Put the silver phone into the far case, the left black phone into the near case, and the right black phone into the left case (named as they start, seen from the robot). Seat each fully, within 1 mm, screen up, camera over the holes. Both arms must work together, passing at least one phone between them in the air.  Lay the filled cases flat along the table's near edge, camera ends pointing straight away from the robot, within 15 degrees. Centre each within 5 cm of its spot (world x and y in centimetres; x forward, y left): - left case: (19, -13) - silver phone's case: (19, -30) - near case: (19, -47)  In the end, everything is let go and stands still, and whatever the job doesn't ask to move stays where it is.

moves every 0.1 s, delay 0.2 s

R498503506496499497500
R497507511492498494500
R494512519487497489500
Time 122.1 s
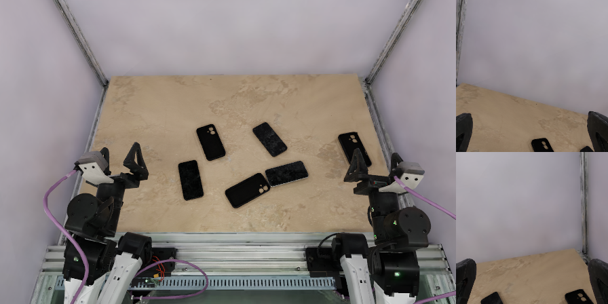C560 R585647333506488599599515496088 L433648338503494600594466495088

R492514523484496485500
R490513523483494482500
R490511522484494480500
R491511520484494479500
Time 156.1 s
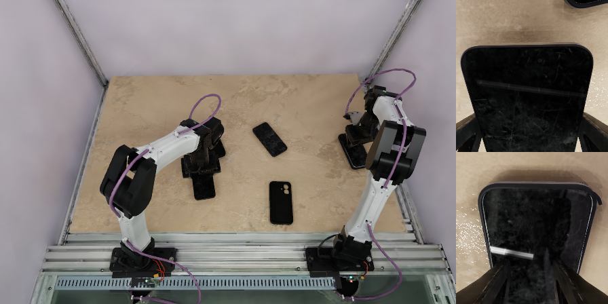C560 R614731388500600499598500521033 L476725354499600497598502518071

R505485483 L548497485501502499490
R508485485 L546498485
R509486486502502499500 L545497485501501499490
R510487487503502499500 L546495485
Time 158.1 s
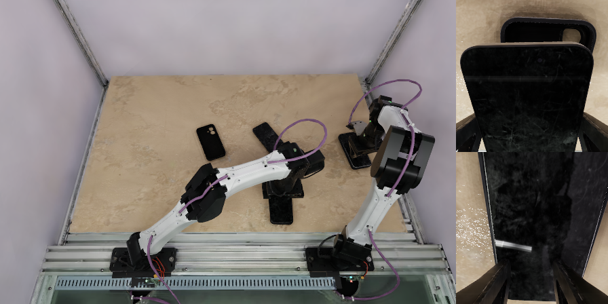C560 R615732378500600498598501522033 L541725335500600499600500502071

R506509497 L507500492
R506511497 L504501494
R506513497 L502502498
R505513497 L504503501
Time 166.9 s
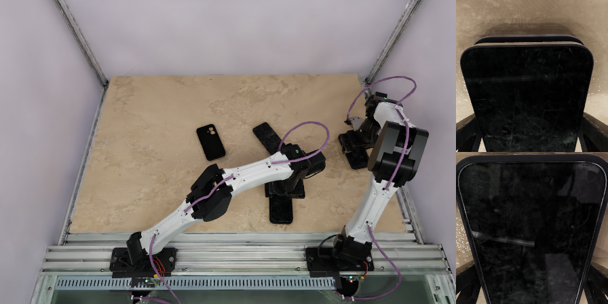C560 R615735385500600499598500519076 L542731337499600500600501495071

R500500500500500500460 L500504499
L500504499
L500504499500501500517
L500503499500501500517
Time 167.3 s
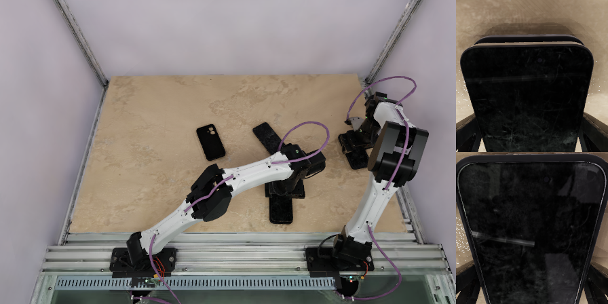C560 R615735385500600499598500519076 L542731337499600499600501495071

L500501499500501500516
L501499500
hold
hold
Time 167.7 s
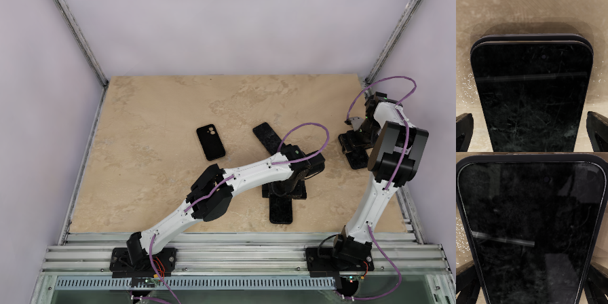C560 R615735385500600499598500519076 L541732337498600499600502494087

R500488499
R499476499
R488467495 L500489501
R478459491500501500490 L499479502
R467459488502502499490 L494476508500499499500
R460461484504504499490 L486479513500497500500
R458469478503505499490 L476486516499496502500
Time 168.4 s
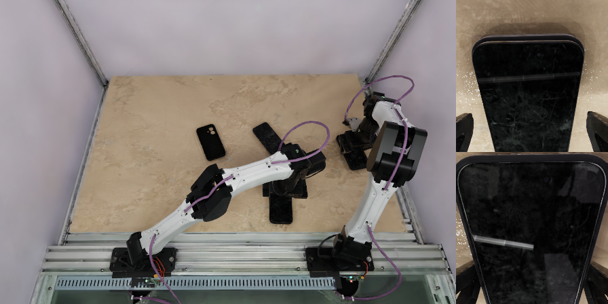C560 R612733383499600496598502520076 L542729338500600500600500494087

R471478483502506500490 L478488514499496502500
R473483487502506500490 L474489518499496502500
R471486486503507500490 L471491521499496501500
R464487482503506499490 L465495526499495502500
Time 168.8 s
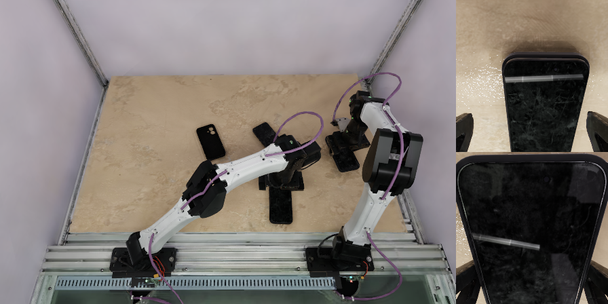C560 R599727378500600497598501520076 L538725342501600500600499497087

R470484489505505499490 L473495523500495500500
R470483493506505499490 L476495527501495499500
R471485493506507499490 L476496526501495498500
R465488487505507500490 L471498529501495499500
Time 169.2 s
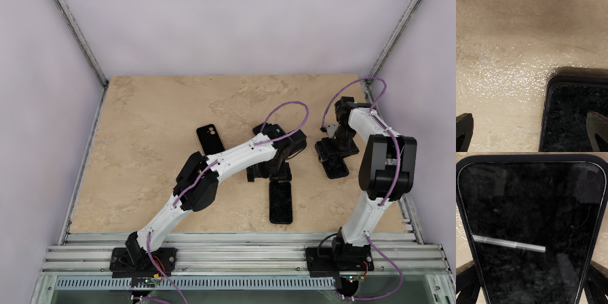C560 R588727371500600495598501519076 L528724349498600498600502503087

R471488490505506500490 L476498525501496499500
R469487491505506500490 L475497527501495499500
R470487492506508500490 L475497527501496499500
R464488488505508500490 L470498529500495499500
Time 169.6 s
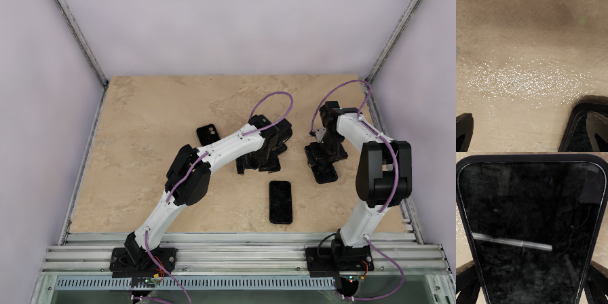C560 R577727366500600495598500518076 L519724358498600499600502509087

R470488490504506501490 L475498524500496499500
R469488490505507501490 L474497526501495499500
R469489490504508501490 L474497525500496499500
R464490485504508501490 L471497527500496499500
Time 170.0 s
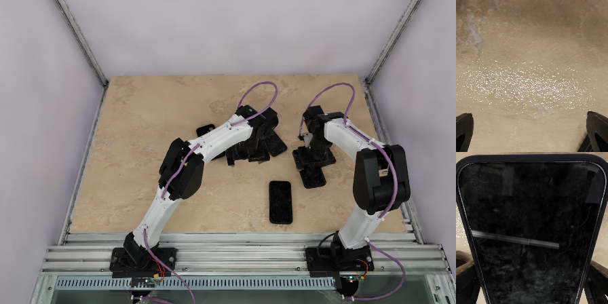C560 R566726362501600496599500516076 L511724367498600498599502515087

R470489490504506501490 L475497523500496499500
R470489489504507501490 L474498525500495499500
R469489489504508501490 L474498525500496499500
R463490486504508501490 L472498528500495499500
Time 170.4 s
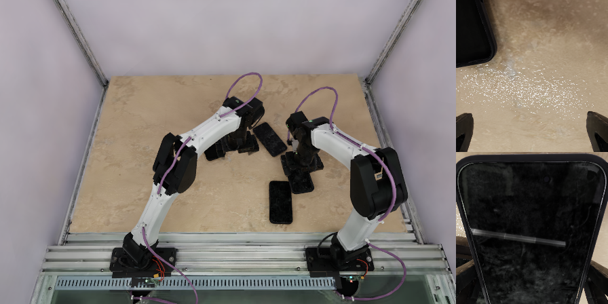C560 R555726357501600496599500515076 L502724374499600498598502520087

R469490489504506501490 L478498525501496499500
R470490489504507501490 L476500527500495499500
R470490490504509502490 L475505526499496500500
R463490487504509502490 L471509529498495501500
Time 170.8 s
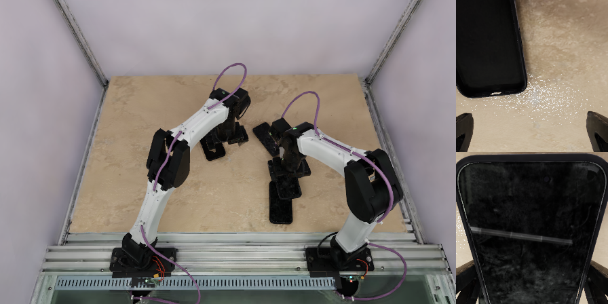C560 R544726351501600496599499513076 L494722382500600500597500526087

R469490491504507502490 L475514522497496502500
R467489492504507502490 L475521518495496503500
R465489494503508502490 L478524515494497503500
R458489493503508502490 L478523518495497502500
